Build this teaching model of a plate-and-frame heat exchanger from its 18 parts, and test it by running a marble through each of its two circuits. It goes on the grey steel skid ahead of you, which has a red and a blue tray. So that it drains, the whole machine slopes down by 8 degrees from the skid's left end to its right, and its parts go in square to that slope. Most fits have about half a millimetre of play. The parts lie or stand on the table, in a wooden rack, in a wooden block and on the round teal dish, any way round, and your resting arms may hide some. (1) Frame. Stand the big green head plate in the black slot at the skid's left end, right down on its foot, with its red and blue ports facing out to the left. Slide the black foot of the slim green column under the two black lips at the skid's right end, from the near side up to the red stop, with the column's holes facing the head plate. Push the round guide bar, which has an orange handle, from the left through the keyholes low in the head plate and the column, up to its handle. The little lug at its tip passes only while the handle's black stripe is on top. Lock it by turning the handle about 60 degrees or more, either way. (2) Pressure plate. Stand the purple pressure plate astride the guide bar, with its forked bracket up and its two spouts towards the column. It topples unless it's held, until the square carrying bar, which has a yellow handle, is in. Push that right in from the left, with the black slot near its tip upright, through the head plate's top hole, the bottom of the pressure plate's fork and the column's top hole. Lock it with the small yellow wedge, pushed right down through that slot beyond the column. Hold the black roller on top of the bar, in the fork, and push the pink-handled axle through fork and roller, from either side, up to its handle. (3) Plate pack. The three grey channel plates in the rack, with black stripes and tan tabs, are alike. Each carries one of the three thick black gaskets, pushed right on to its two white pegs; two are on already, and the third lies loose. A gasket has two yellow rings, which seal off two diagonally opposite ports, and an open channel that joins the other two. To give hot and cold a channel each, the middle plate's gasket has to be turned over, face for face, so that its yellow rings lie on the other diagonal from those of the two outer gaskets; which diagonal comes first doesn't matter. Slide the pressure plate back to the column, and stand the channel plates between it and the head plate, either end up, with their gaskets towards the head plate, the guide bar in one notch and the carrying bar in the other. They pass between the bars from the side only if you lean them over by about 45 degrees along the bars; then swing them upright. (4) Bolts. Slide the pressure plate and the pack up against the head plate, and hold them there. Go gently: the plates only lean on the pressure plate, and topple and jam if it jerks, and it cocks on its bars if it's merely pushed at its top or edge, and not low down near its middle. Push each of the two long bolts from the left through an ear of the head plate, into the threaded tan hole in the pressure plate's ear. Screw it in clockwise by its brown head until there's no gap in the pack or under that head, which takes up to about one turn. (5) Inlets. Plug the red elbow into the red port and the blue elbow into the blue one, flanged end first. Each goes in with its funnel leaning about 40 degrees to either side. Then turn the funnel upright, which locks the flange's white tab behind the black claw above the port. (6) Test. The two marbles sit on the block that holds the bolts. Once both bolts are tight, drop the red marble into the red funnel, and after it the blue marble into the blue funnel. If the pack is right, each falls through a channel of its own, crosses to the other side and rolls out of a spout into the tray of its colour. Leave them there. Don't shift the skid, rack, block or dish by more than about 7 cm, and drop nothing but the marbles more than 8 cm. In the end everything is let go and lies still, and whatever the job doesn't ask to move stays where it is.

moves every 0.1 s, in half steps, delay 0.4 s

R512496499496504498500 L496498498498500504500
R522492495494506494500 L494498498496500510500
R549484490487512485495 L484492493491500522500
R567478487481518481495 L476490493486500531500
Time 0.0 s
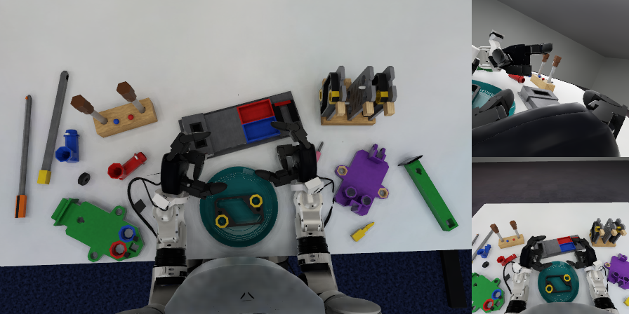C578 R518653287405481523529465589094e543653215 L491641276594469512474455585094e469649210

R577474486477520479492 L472488491484500535500
R579474484477520477493 L474486491484498535500
R563480489485516483495 L480488491489498525500
R563484487485516483493 L478490491491498526500
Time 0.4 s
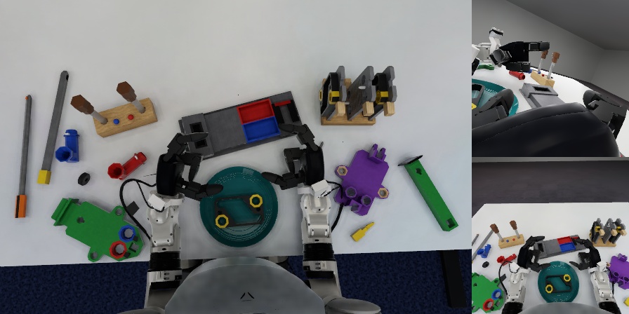C578 R523652285405488528531469590093e545653212 L488641275596477514478457587094e467649208

R571488483481518481494 L474492491489500529500
R563490483483516483500 L476494491491500526500
R563490481483518485493 L475494489491500528500
R573492480481520481494 L469496486490500532500
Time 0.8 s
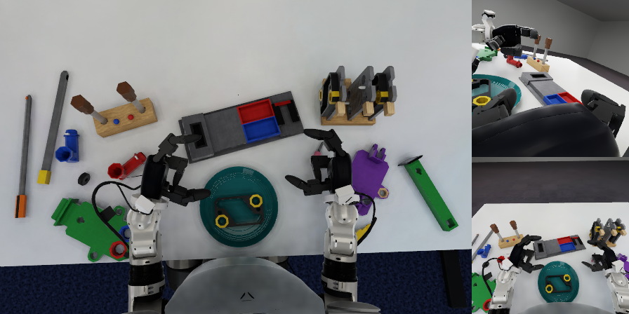C578 R536649282408505539537476590086e551651205 L484639273599499514486461591094e460647204

R565494481483516483495 L472496491493498528500
R567496481483516483493 L470496491493498526500
R575498476481520481494 L465498486492498532500
R567498479485518483495 L467498488493498528500
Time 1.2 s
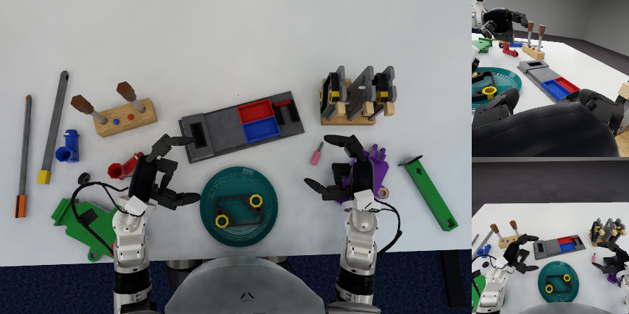C578 R545648279413519545542481589081e555649202 L480638272598516512494465593094e455646203

R569500479485518483493 L465498488495498528500
R575502476481520479494 L461500486494500532500
R569502477483518481495 L465500488497498530500
R571502477483520481493 L461500488497498530500
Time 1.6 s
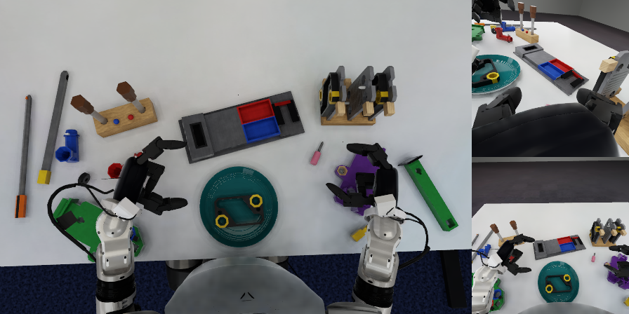C578 R556648276420533550548486586075e561646200 L476638269594533510501469595094e449643202

R579504476481522479494 L457502486496498534500
R575506478483522479495 L459502488499498530500
R579508476483522481493 L457504486501498530500
R585510472481524479494 L453506484500500534500
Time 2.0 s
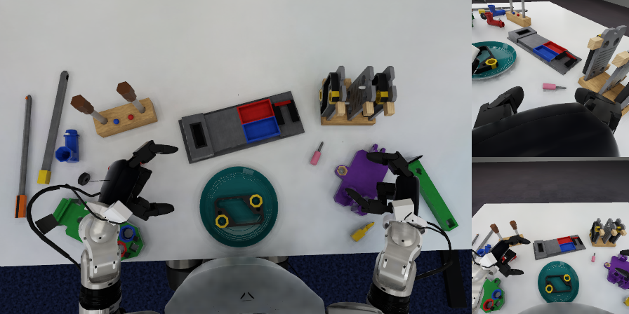C578 R566649272428546552554490584070e565643198 L471638267587549507507473596094e444640201

R577508476483522481495 L457504486500500532500
R579510476483524481493 L453506488500500532500
R585512472479526479494 L447510483502500534500
R579508474481522479500 L451510486503498530500
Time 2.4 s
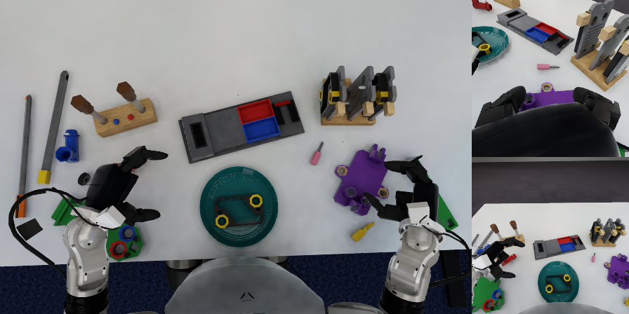C578 R576650269438558553561493579063e568640197 L465639264577564505513477596094e440636199

R581510474481524481500 L449510485502498532500
R587512472479526481500 L443514483502500536500
R579508474481524481500 L447512485502500532500
R581510474481524481500 L443516485504500532500
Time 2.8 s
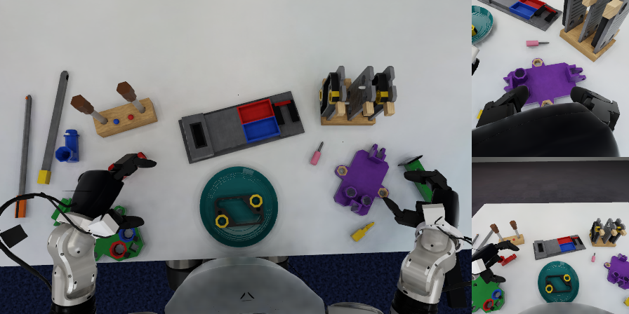C578 R587653265449569551569496573058e572637196 L458641261564577503519480596094e437632195

R585512474479526481500 L437520481504500536500
R577510476483524483500 L443518483504500532500
R577510476481524483500 L439520481504504534500
R581512474479524483500 L431528479504504538500
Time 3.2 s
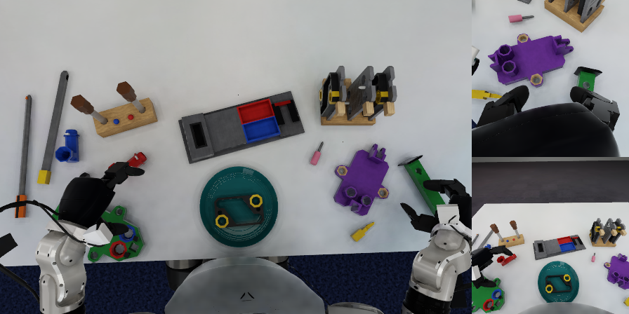C578 R598657262461579547576499565057e575634197 L451644257550587502524484596094e436629192

R569504479483520485500 L441522481502502532500
R553502481487516487500 L441524481505504530500
R543498486490512490500 L437528479504504532500
R539494488492512490500 L437530479503504530500
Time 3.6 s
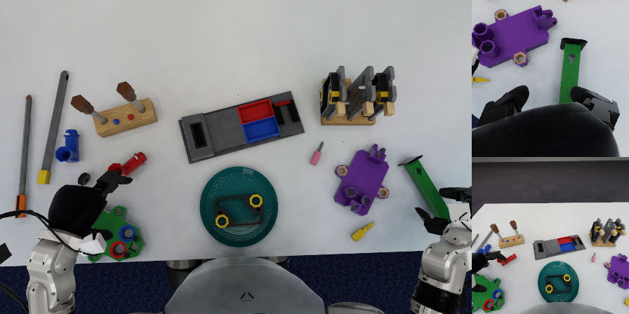C578 R609661259471586541583500556057e577632200 L443649254533594502530487595094e436627188

R531490489496508490500 L445526481501504526500
R522486491498506492500 L451522484501504524500
R520484493500504492500 L455518484501502522500
R520484493500504492500 L459514486501502518500
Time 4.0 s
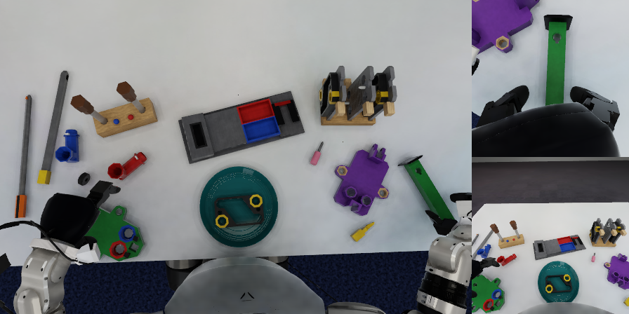C578 R615663257477590536586502551057e579630203 L434655250516599503536492593094e436625186

R520486493500504492500 L465510488501500514500
R520484495500506492500 L470506491501500512500
R516488497500504494500 L472502493502498510500
R510492496 L472502493502498510500
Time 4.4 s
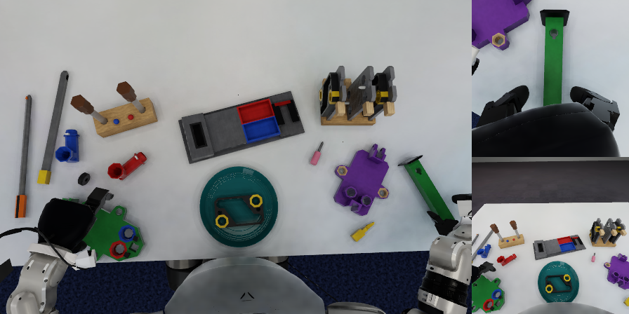C578 R616664257478591535587502550057e579630203 L428660248505600503541496591094e436625186

R506494498 L472502493502498510500
L472504493502498510500
L474500493502498508500
L478496495502498506500
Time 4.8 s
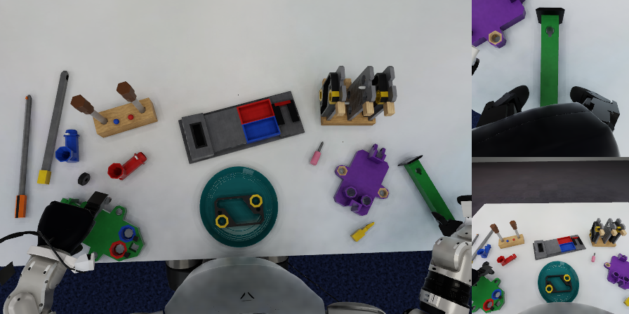C578 R618662256481592535588500548057e579630203 L426662246500600502544498590094e436625186

L482492497
L484492499502496504500
L484492499502494504500
L484492499502494504500
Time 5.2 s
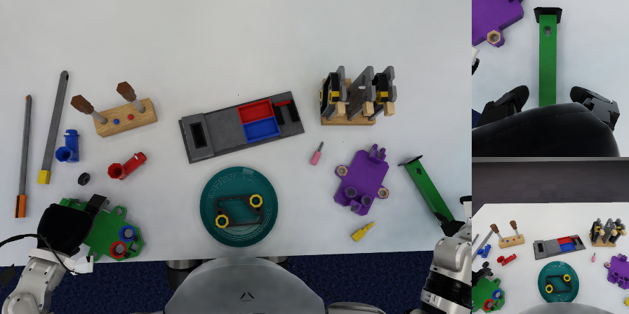C578 R619662256481592535588499548057e579629203 L424664245497600503545499589094e436625186

L484490499502494502500
L488492499
L492496500
hold
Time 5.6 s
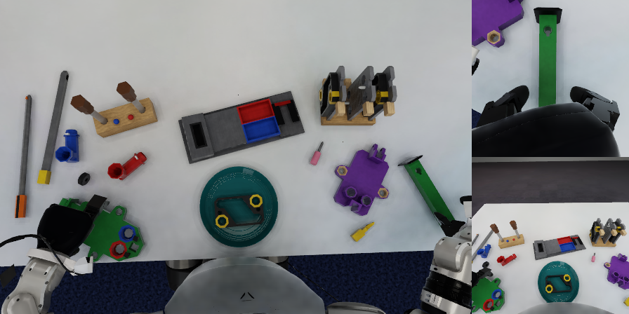C578 R619662256481592535588499548057e579629203 L424664245496600503545499589094e436625186

hold
hold
hold
hold
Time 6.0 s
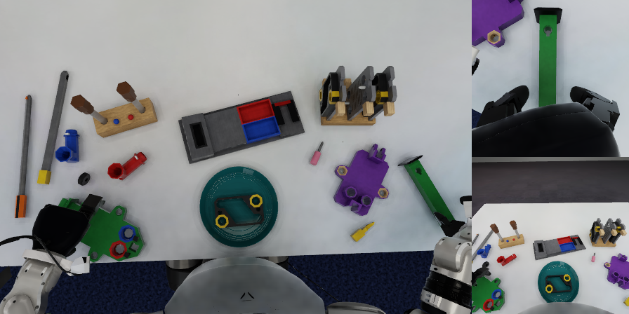C578 R619662256481592535588499548057e579629203 L422663245495600503544499590094e436625186

L500506498
L500510498
L500516498
L502520496
L504520498
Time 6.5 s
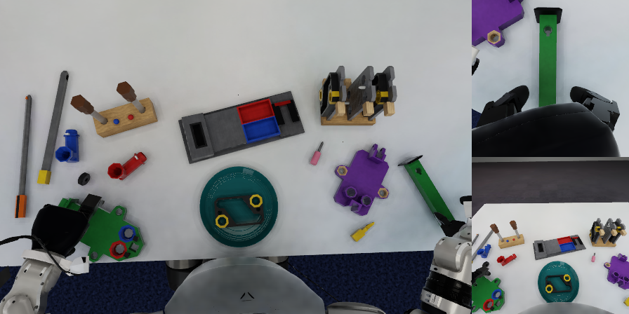C578 R619662256481592535588499548057e579629203 L422663245495600503543499590094e436625186

L504520498
L504520498
L506522498
L506522498
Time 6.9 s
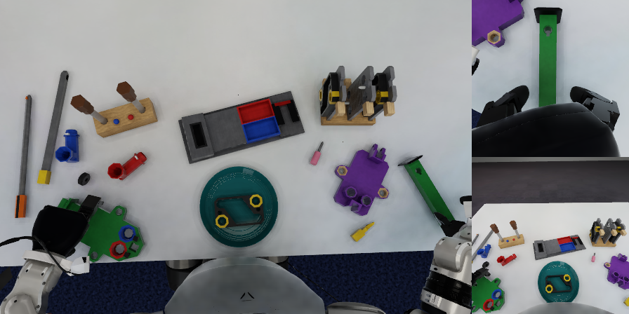C578 R619662256481592535588499548057e579629203 L421665245495600504543499591094e436625186

L506522498
L504522498
L506520500
L506520500
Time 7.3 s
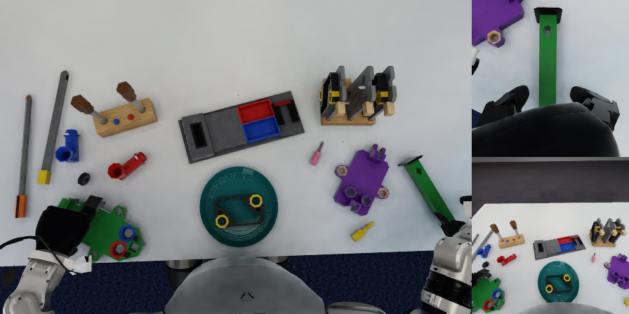C578 R619662256481592535588499548057e579629203 L421667245495600504542499591094e437626187

L506516498
L506514498
L506510498
L500500500500500500500
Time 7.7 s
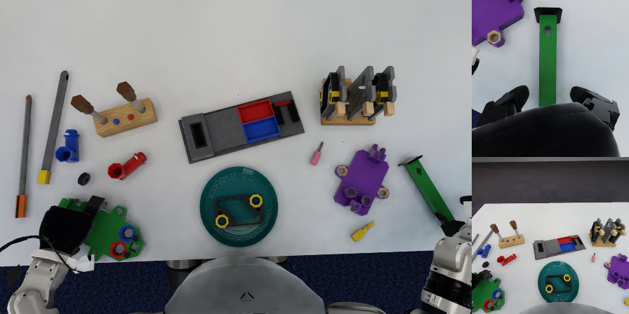C578 R619662256481592535588499548057e579629203 L421670245495600504542499591094e437627188

hold
L500500500
hold
hold
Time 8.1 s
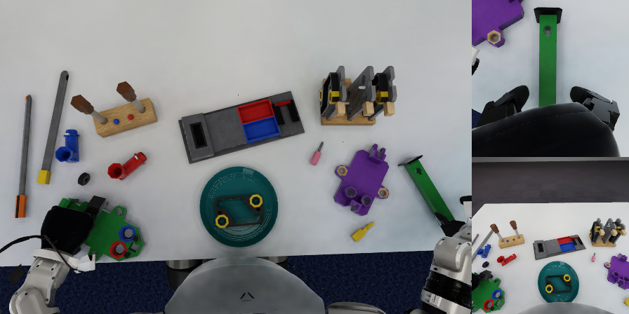C578 R619662256481592535588499548057e579629203 L421671245495600504543499590094e437627188

hold
L504498500
L506496500
L508496500500502500493
L510496500500502500493
L508498500500502498475
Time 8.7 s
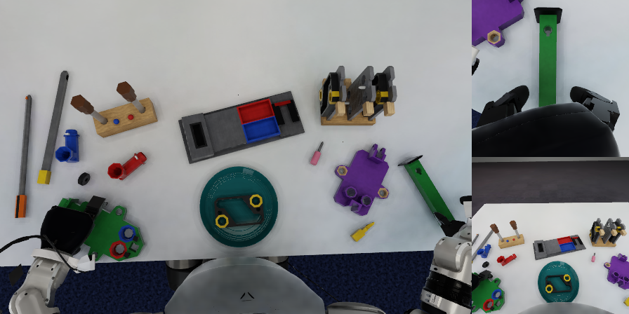C578 R619662256481592535588499548057e579629203 L421671245495600503543499590094e437627188

L506498502500502498477
L504500502500502500484
L502500500500502500491
L502500500500502500491
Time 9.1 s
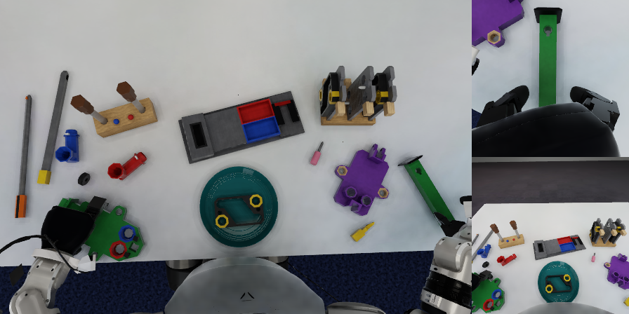C578 R619662256481592535588499548057e579629203 L422670245494600503543500590088e437627188

L502500500500502500491
hold
hold
hold
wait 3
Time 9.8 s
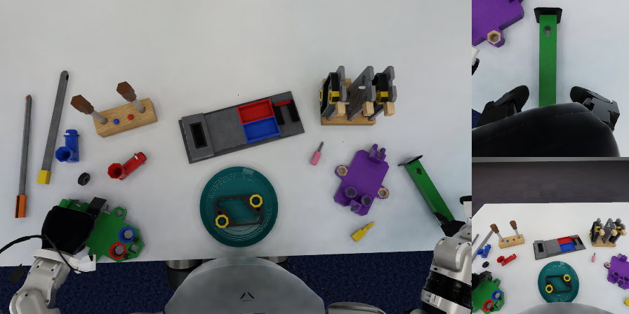C578 R619662256481592535588499548057e579629203 L422670245495600503543500590079e437627188

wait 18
L500492500
L500484500
L502464500
L500450502
L505438512502494490490
L511434521501490484490
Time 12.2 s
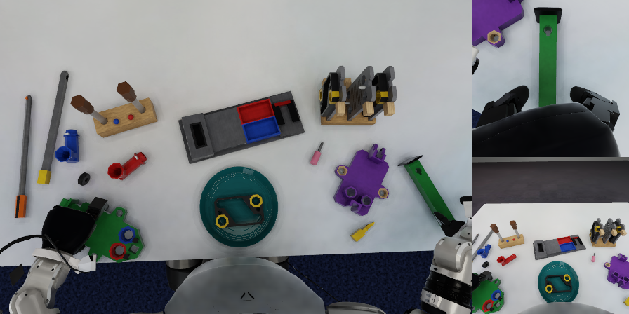C578 R619662256481592535588499548057e579629203 L422669245495600502544500590079e437626187

L520434533499484472490
L526434539500482466490
L532438546500480460490
L536442544498478458490
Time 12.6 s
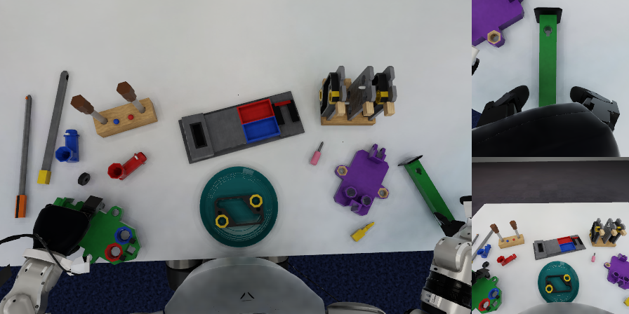C578 R619662256481592535588499548057e579629203 L423662245497600501543500590079e435624187

L540446544496480456490
L544452544496480456490
L548456544496482456490
L550460544494482458490
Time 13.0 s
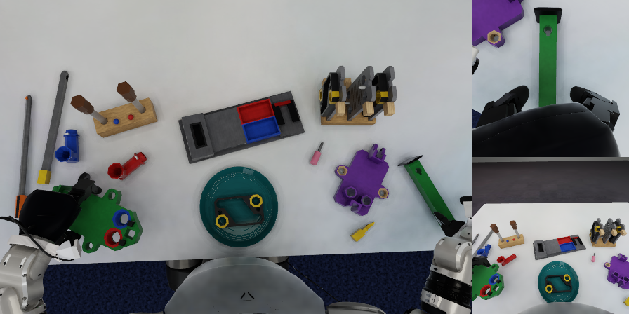C578 R619662256481592535588499548057e579629203 L428649254519598502531492595079e433623191

L552466545494484458490
L554470545494484458490
L560476543494484456490
L564482543492484456490
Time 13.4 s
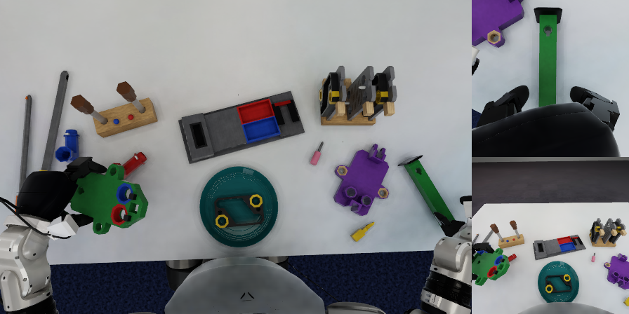C578 R619662256481592535588499548057e579629203 L436641262543590504517487598079e431625197

L541492528495490472490
L541496530495490474490
L550494536498490468490
L545494530497492474490
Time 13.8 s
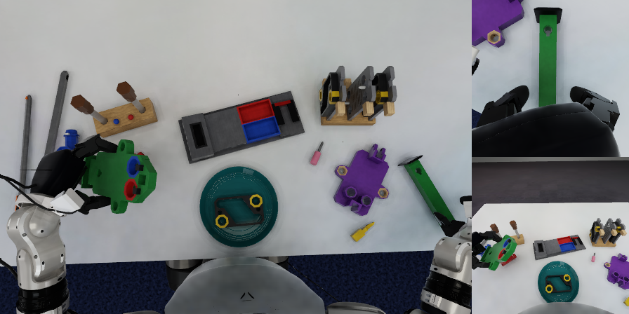C578 R619662256481592535588499548057e579629203 L445636270562578507506486599079e431627204

L547502530497492474490
L554502539497490470490
L546500534499492474490
L546506534497490474490
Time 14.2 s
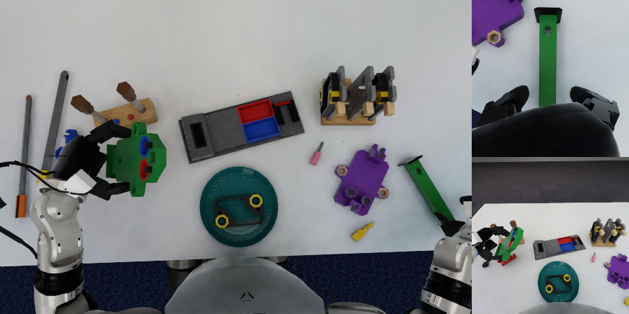C578 R619662256481592535588499548057e579629203 L453635276575565510498488599079e433630211

L554508541497488470490
L548506534499492474490
L548512536499492476490
L550512538499490474490
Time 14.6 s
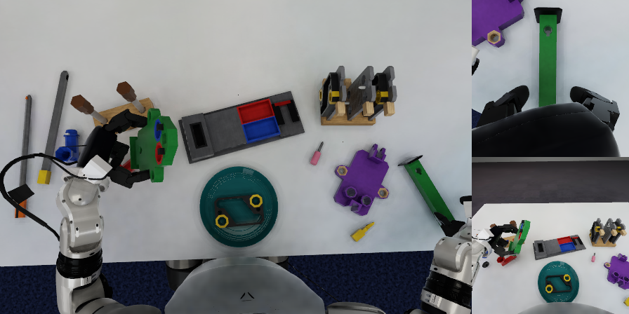C578 R619662256481592535588499548057e579629203 L462635282585550514489491599079e438635218

L550510536501492476490
L540510532501492482490
L535508528503494486490
L533504526505494486490
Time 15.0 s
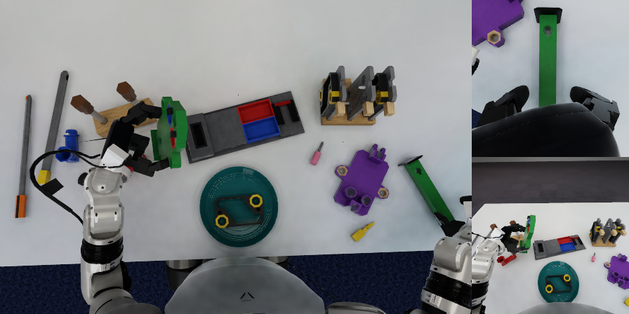C578 R619662256481592535588499548057e579629203 L472637289592533520481495598079e445640223

L529502521504496490490
L527498519504498492490
L525496515506500494490
L525496513506502494490
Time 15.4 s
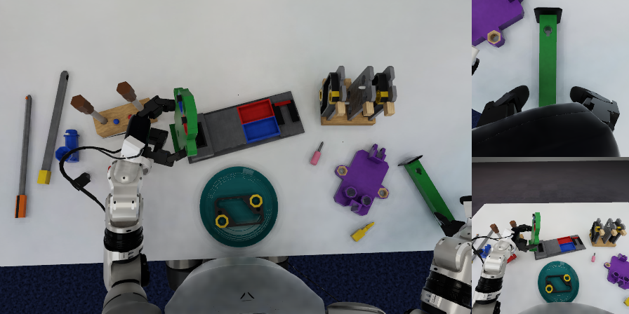C578 R619662256481592535588499548057e579629203 L476640293594524525475499597079e451643225

L525496511506502494490
L525496513504500494490
L525494511506500494490
L522492509506502496490
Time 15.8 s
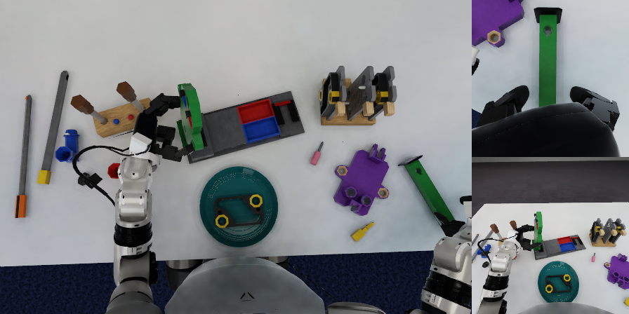C578 R619662256481592535588499548057e579629203 L479642296594519528471500596079e455644226

L518490505506504498490
L516490503504506500490
L516488503506506500490
L516488503506506500490
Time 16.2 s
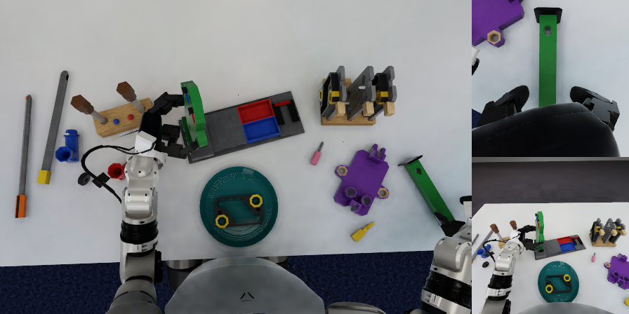C578 R619662256481592535588499548057e579629203 L480643298594515531469502595079e457644227

L516488501506504500490
L512492501
L508494500
L504494500
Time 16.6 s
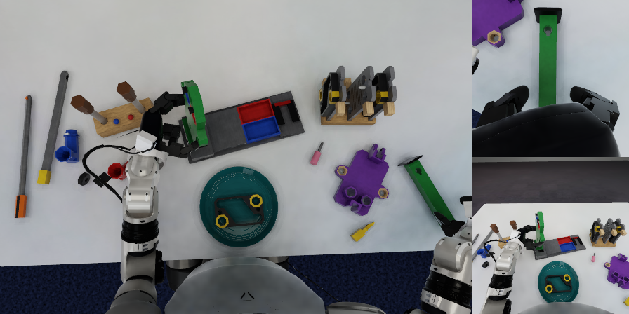C578 R619662256481592535588499548057e579629203 L481643298594515531469501595079e457644227

L504496500
hold
hold
hold
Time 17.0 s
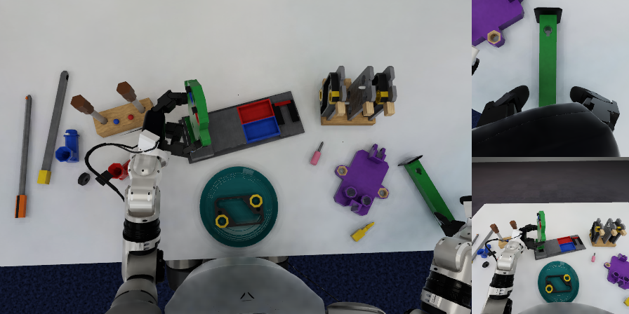C578 R619662256481592535588499548057e579629203 L482642298594514530470500595079e458644227

hold
L500500500
L500502498
L502508498498502500490
L502512496
L502514496
L500516496494502500490
L500516498
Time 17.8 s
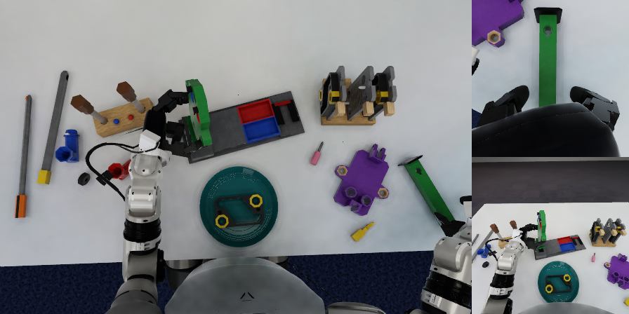C578 R619662256481592535588499548057e579629203 L483641298594514530470499595079e458644227

L498516498
L496518498
L496520498
L496522498
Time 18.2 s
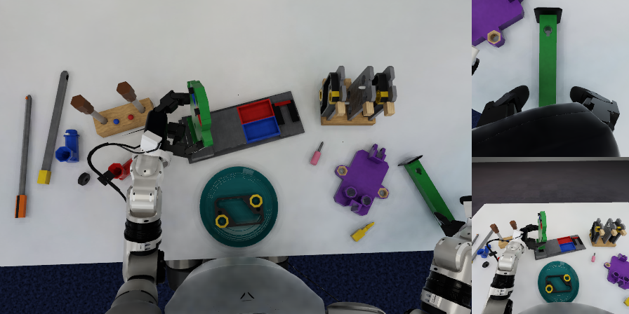C578 R619662256481592535588499548057e579629203 L483643298595514528471500596079e458645227

L496522498
L496524498
L496524500
L496524500
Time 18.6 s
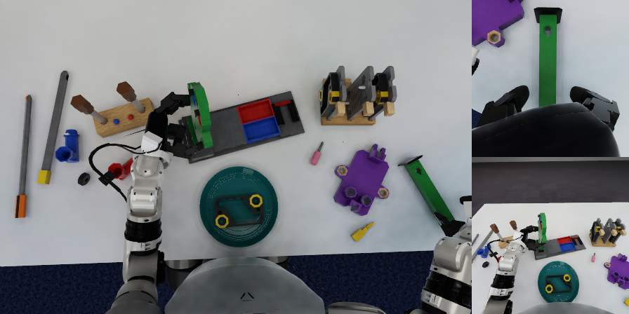C578 R619662256481592535588499548057e579629203 L483644298595514528471500596079e458645227

L494526502
L492526502496496500490
L500500500500500500490
L500500500500500500490
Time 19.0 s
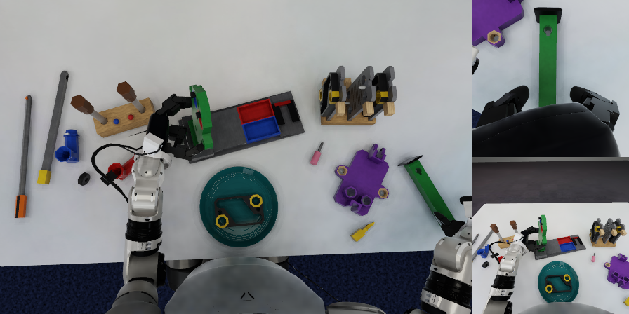C578 R619662256481592535588499548057e579629203 L483646297595514527473499596079e458645226

hold
hold
hold
L498504500
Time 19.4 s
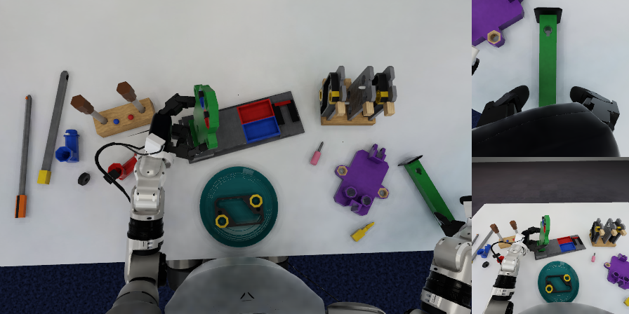C578 R619662256481592535588499548057e579629203 L484646298596512525475498597079e459645226

L498504500
L496502500
L496500500498498498490
L492496500498498494490
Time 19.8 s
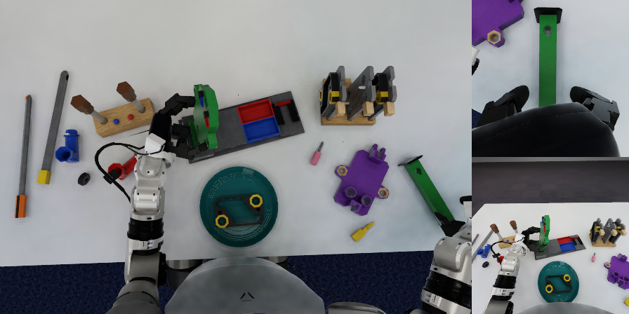C578 R619662256481592535588499548057e579629203 L484646298596512525475497597079e459645226

L490492500500496492490
L488490499501496488490
L490488498501496488490
L492488498500498490490
L496488498502498492490
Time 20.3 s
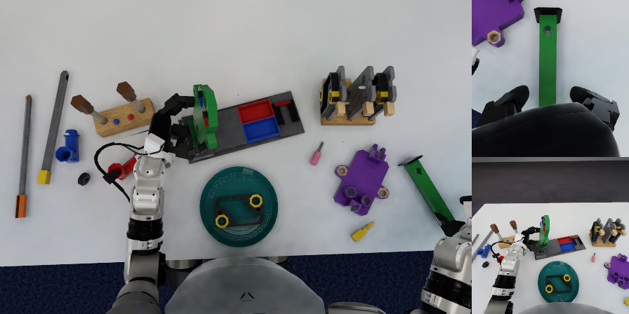C578 R619662256481592535588499548057e579629203 L484646298596511526474498597079e459645226

L498496498
L500500498
L500504500
L500510500
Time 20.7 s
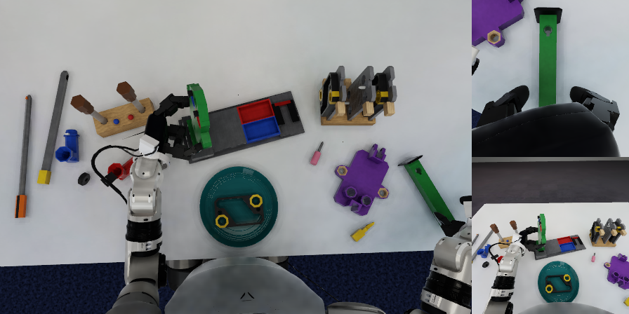C578 R619662256481592535588499548057e579629203 L482645298596506528472499596079e459645225

L498514500
L498518500
L496522502
L500500500500500500490
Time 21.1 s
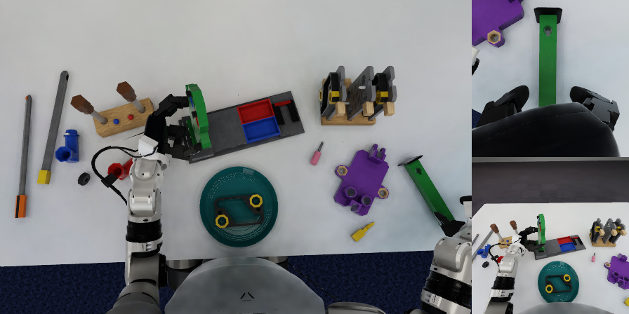C578 R619662256481592535588499548057e579629203 L482645297596505528472498596079e459646225

L500500500500500500490
hold
hold
hold
